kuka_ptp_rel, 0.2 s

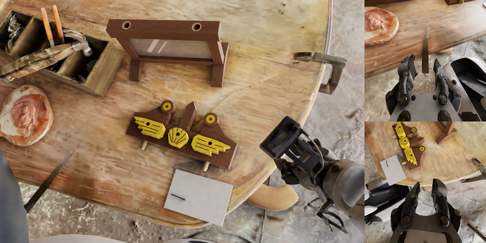R joints -14 -12 -7 -121 -26 -13 19, 362 -150 146, 36 67 -64, 88 -47 0, 30. L joints 51 -4 45 -90 19 6 74, 119 465 39, 81 -31 -50, -36 -93 1, 43. Camera 179 -161 851, 26 30 -92, 27 -94 -23

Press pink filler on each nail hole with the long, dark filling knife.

R: GRIP(30.5)
L: PTP_REL {A1 0.57, A2 -1.06, A3 0.30, A4 1.34, A5 -0.38, A6 0.07, A7 1.05}
L: GRIP(43.8)
